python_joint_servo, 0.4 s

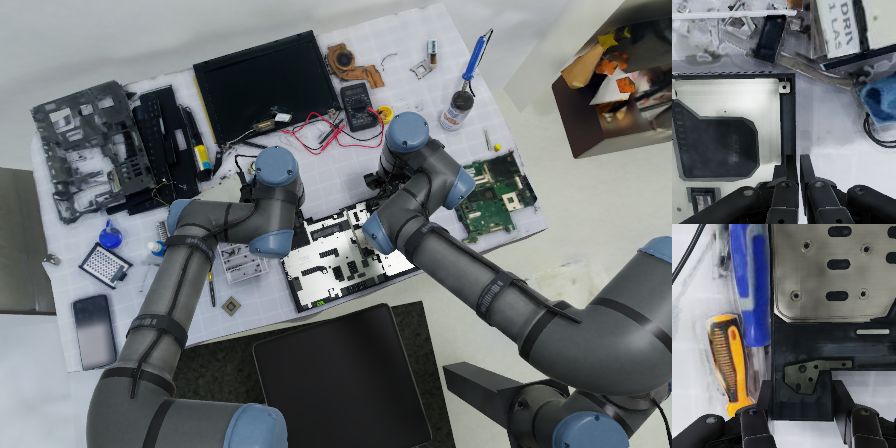R joints -58 -122 -94 -56 91 -157, 606 -160 33, -4 0 -100, -14 99 0, 42. L joints -105 -123 -92 -57 90 -114, 584 84 37, -4 0 -100, 99 14 -4, 4. Camera 322 30 1111, 19 -4 -98, -19 -98 0
right.servo_j([-1.013, -2.129, -1.649, -0.972, 1.588, -2.739])
right.gripper.move(0.042)
left.servo_j([-1.835, -2.139, -1.610, -1.002, 1.562, -1.993])
left.gripper.move(0.004)

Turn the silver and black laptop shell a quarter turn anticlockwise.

right.servo_j([-1.014, -2.133, -1.650, -0.966, 1.588, -2.739])
right.gripper.move(0.002)
left.servo_j([-1.835, -2.153, -1.617, -0.980, 1.562, -1.993])
left.gripper.move(0.000)
